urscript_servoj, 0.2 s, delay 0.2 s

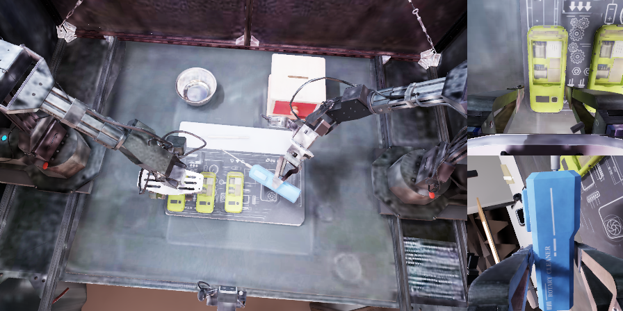R joints -21 4 47 84 58 -46, -54 -99 103, -69 55 -48, 37 -30 -88, 35. L joints -13 9 33 0 51 -106, -89 157 29, 1 3 -100, 1 -100 -3, 51. Camera -293 4 865, 37 1 -93, 7 -100 2
servoj([-0.3690, 0.0716, 0.8243, 1.4676, 1.0054, -0.8063]) # right
rq_move(115) # right
servoj([-0.2200, 0.1546, 0.5680, -0.0035, 0.8916, -1.8466]) # left
rq_move(50) # left

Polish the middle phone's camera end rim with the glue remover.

rq_move(255) # right
servoj([-0.2114, 0.1172, 0.5028, -0.0049, 0.9667, -1.8361]) # left
rq_move(52) # left
